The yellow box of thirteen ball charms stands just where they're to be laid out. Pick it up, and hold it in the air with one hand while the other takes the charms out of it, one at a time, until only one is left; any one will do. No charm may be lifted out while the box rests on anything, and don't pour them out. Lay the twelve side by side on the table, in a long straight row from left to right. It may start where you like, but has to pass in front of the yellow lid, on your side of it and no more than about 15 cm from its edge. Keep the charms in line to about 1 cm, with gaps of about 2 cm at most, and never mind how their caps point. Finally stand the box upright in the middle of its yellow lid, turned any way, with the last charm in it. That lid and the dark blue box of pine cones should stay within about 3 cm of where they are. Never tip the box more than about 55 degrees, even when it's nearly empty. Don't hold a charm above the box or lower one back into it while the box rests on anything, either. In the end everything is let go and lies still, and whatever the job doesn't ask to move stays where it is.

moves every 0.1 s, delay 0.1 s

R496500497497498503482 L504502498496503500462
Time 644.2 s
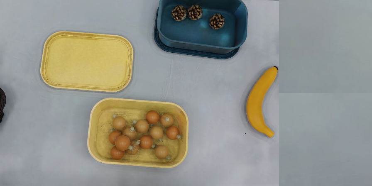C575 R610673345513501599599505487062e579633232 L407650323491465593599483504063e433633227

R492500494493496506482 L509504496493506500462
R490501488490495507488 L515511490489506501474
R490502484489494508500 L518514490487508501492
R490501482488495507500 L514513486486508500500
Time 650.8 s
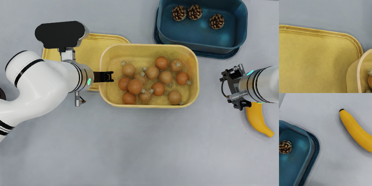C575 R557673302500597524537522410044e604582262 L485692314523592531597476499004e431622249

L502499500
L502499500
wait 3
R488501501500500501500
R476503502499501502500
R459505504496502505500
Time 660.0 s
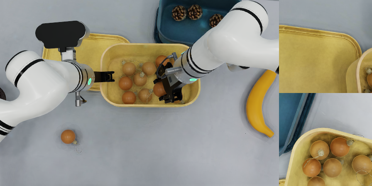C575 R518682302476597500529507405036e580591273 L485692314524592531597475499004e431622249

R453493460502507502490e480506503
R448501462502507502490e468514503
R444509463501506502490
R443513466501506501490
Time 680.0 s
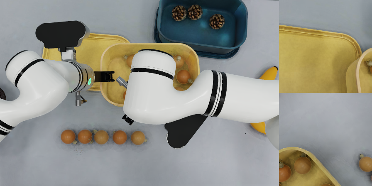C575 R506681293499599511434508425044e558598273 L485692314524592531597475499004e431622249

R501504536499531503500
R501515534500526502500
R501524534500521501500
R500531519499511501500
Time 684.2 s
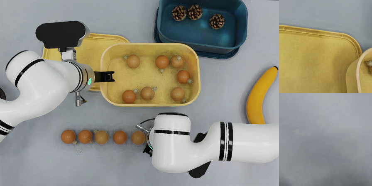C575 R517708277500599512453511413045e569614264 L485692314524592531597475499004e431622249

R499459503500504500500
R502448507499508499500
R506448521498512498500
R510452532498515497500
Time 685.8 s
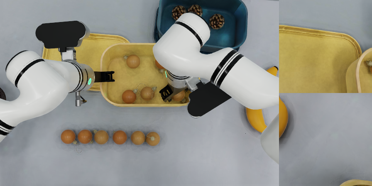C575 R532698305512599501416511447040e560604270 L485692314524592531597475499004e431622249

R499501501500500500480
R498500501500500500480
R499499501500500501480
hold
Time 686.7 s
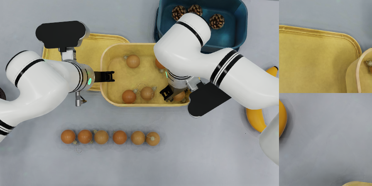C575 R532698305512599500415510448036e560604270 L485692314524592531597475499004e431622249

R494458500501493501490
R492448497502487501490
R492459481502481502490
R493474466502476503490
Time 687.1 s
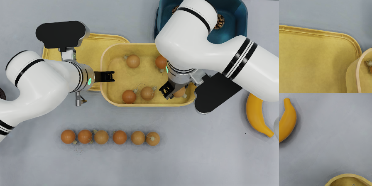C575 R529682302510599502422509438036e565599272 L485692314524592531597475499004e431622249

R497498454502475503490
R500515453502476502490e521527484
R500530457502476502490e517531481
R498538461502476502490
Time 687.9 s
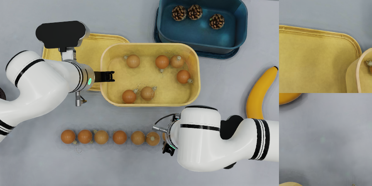C575 R526699278500599512474512404036e578613263 L485692314524592531597475499004e431622249

R500524500
R500517499
R499509499500499500514e499508493
R500505499500499500509e499506495
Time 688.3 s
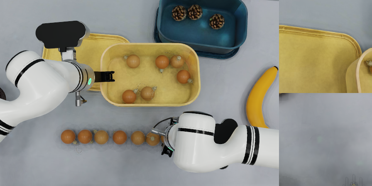C575 R526707278500599513475512404037e578616260 L485692314524592531597475499004e431622249

R500502498499500500506
hold
hold
hold
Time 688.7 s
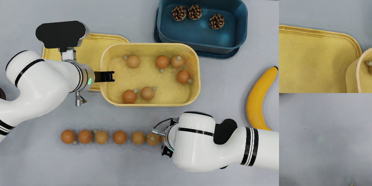C575 R526708278500599512475511404045e578617259 L485692314524592531597475499004e431622249

hold
R499487498
R499475497
R500458500
R502447503501498499500
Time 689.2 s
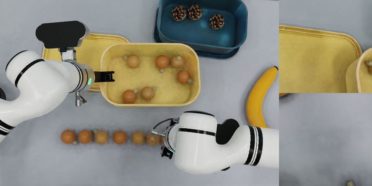C575 R526701276500599511475511404045e578615261 L485692314524592531597475499004e431622249

R505449522501496499500
R508457537500495499500e504475516
R514472553501497499500e505478512
R516486557500498499500
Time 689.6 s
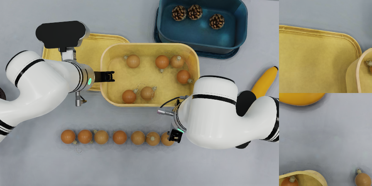C575 R527683286499599511481510402045e579606267 L485692314524592531597475499004e431622249

R517496560500499499500
R515502560500498499500
R511518545
R507531531
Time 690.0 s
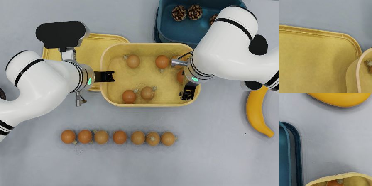C575 R534682309500599510486510401045e577600270 L485692314524592531597475499004e431622249

R503536513
R502532505
R500525500
R502519499
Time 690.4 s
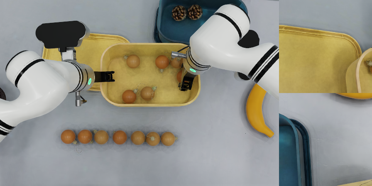C575 R535695315500599511486511402045e572603270 L485692314524592531597475499004e431622249

R501510500500500500471
R502505499500500500471
R501503499500500500480
R502502499500500500480
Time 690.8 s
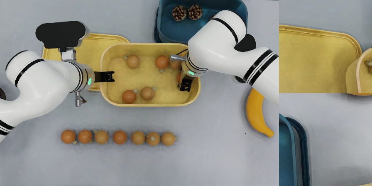C575 R535698316500599511485511402036e571605269 L485692314524592531597475499004e431622249

R502502499500500500480
R502502499
R502501500
R502501500
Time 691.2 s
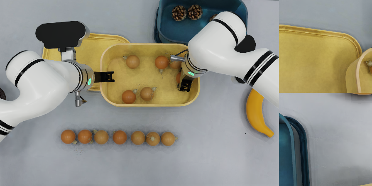C575 R535699315499599511486511402036e572605269 L485692314524592531597475499004e431622249

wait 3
R500487498
R499474497
R497457492500498500490
R495446487501497500490
R497455471502495500490
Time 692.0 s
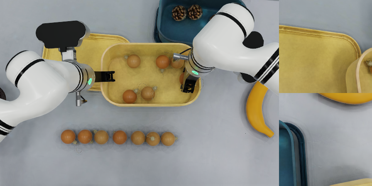C575 R535687311500600509485509401036e576602270 L486692314524592531597475499004e431622249

R500469456502494500490
R504495445501494500490e523517484
R507512444501494500490e519526479
R505529446500495500490
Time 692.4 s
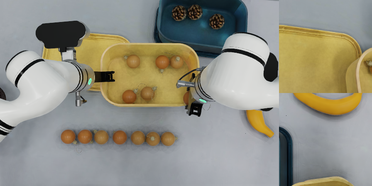C575 R536679294501599512492512401036e585602267 L486692314524592531597475499004e431622249

R503537453500494500490
R499542468500495501490
R498544481500497502490
R498538494
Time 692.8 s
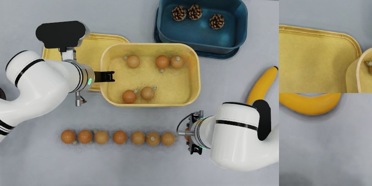C575 R538694278501599513499513401036e589612258 L486692314524592531597475499004e431622249

R498533499
R496523502
R496516501
R496508502500500501514
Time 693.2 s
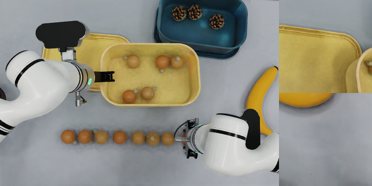C575 R538706277500599512499512401036e589617253 L486692314524592531597475499004e431622249

R497503501500500500509e497506496
R497500500500500500506e498505496
R496500499
R497499501
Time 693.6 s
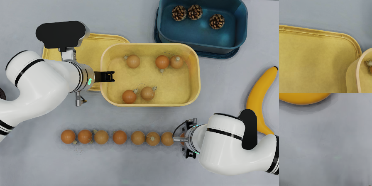C575 R538708277501599512500512401044e588619252 L486692314524592531597475499004e431622249

R497499502
R498499501
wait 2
R499487499
R499475498
R497461501499493499500
R495452504499487498500
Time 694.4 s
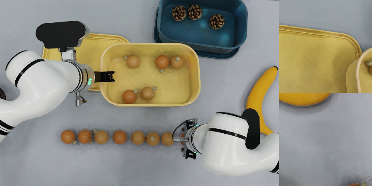C575 R537701276500599511501511401044e588617254 L485692314524592531597475499004e431622249

R487454516499480498500
R482462523498475498500
R477471532498475498500e473474527
R475478535498476497500
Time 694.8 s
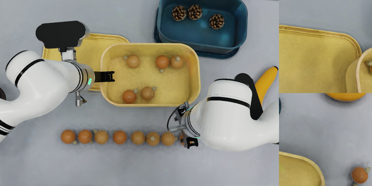C575 R531685282499600507532507405044e582606265 L485692314524592531597475499004e431622249

R471485535498476498500
R468489536497475499500
R468498537497477499500
R468505537498478499500
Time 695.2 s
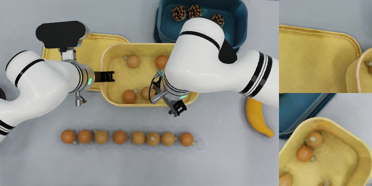C575 R520680297500600502565502424044e568598273 L485692314524592531597475499004e431622249

R476521524498486500500
R484534513499494500500
R494536502
R498532498
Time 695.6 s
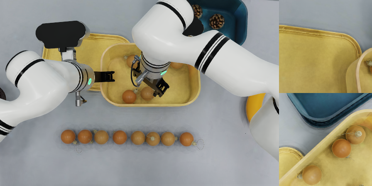C575 R512689306499600500578501438044e552597273 L485692314524592531597475499004e431622249

R501524498
R502518497
R502510499500500499471
R502505499500500499471
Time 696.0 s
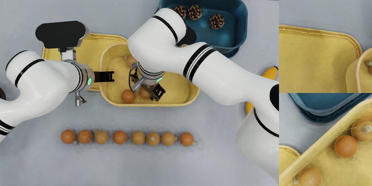C575 R511697306500600500578500438040e548600270 L485692314524592531597475499004e431622249

R501502500500500500480
R501501500500500500480
R501501500500500500480
R502501500
R502501500
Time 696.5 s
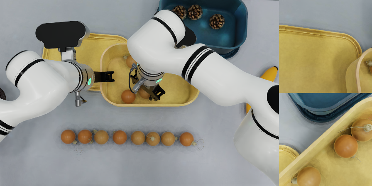C575 R511698305500600500579500438036e548601270 L485692314524592531597475499004e431622249

hold
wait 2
R501488501
R501474502
R504457501501504500490
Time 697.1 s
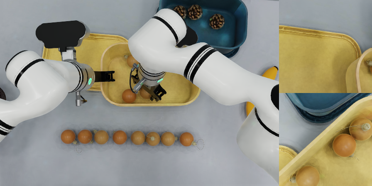C575 R512696305500600500578500438036e551600271 L486692314524592531597475499004e431622249

R508446498502508500490
R524457486503513501490
R537472476504518501490
R546492469503519501490
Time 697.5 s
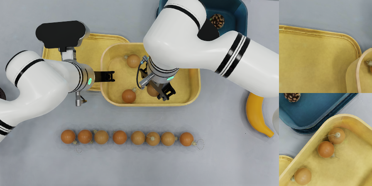C575 R518678300500600502566502425036e564595274 L486692314524592531597475499004e431622249

R545503468504520501490
R545513465503520501490
R543518465503519502490e546528467
R540527469503520502490e541531461
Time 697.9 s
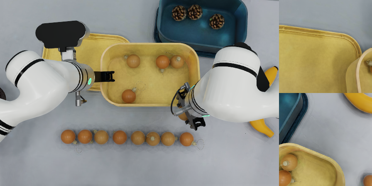C575 R535680287500600508540507409036e585602266 L485692314524592531597475499004e431622249

R536534470502521502490
R526539479501516502490
R518542487501511502490
R509538495501507502490
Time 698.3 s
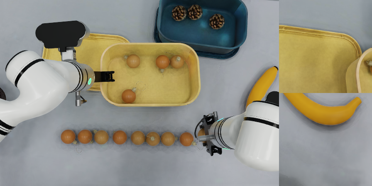C575 R548694278500599512516512402036e597613252 L485692314524592531597475499004e431622249

R502533498500503501490
R498523502
R497516502
R498508502500500500514
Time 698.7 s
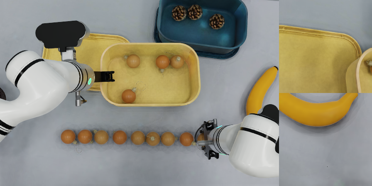C575 R550706277500599512512512401036e598617246 L485692314524592531597475499004e431622249

R499503501500500500509
R498501501500500501506
R498500501
hold
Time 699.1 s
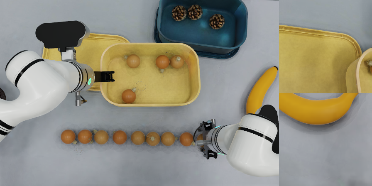C575 R550708277500599512511512401044e597618245 L485692314524592531597475499004e431622249

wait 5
R500486499
R500472498
R491457503501492499500
R482448507501485499500
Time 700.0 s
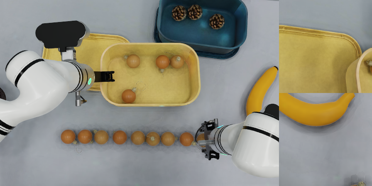C575 R549700276499599511512511401044e598615248 L485692314524592531597475499004e431622249

R471452516501478500500
R467460520501473499500
R462467523502472499500e469480533
R459471524503472499500e466481529
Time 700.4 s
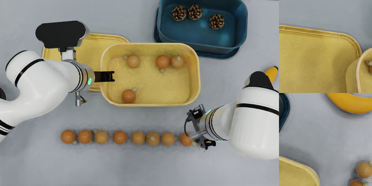C575 R538683281496599511544511411044e591607261 L485692314524592531597475499004e431622249

R456476523502472500500
R455478524502472500500
R454482525502473500500
R453485525502472500500
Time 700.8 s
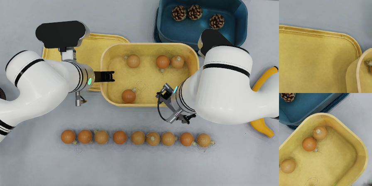C575 R521674291493599511577512437044e578599271 L485692314524592531597475499004e431622249

R458505522503473500500
R463525519503473500500
R475541510501478499500
R481546507501483500500
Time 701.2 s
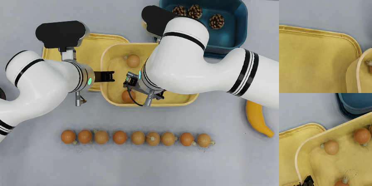C575 R506678300489599511596514474044e565597274 L485692314524592531597475499004e431622249

R489544502501491500500
R493539500500498500500
R496529499
R498520499
